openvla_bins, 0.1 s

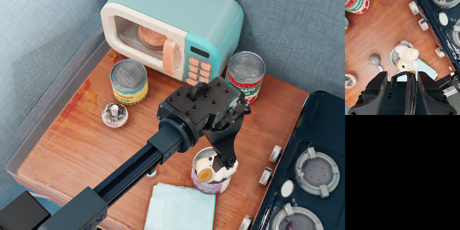R 55 47 740, -1 44 90, 49 79 -38, 49. Camera 826, 0 -43 -90

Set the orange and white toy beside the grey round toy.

129 130 129 127 128 130 254
